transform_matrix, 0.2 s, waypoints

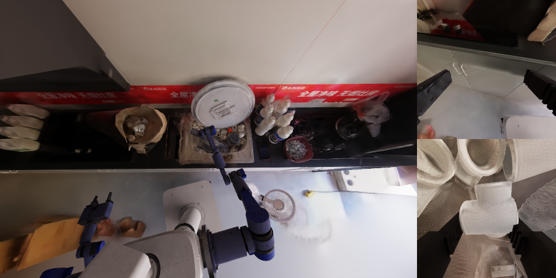R 670 -260 -81, 30 8 -95, -56 -79 -24, 40. L 349 428 114, 85 1 -53, 1 -100 0, 82. Base. Head -28 47. Camera 281 -251 1050, 28 -7 -96, -24 -97 0
right matrix: 0.770 -0.565 0.296 0.670 -0.610 -0.788 0.083 -0.260 0.187 -0.244 -0.952 -0.081; gripper: 0.040
left matrix: 0.530 0.008 0.848 0.349 0.006 -1.000 0.005 0.428 0.848 0.002 -0.530 0.114; gripper: 0.082
base: 0.000 0.000 0.000
head: -0.488 0.819

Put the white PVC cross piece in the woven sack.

right matrix: 0.770 -0.566 0.295 0.662 -0.611 -0.788 0.084 -0.260 0.185 -0.244 -0.952 -0.059; gripper: 0.033
left matrix: 0.530 0.007 0.848 0.349 0.005 -1.000 0.005 0.428 0.848 0.002 -0.530 0.114
head: -0.486 0.820
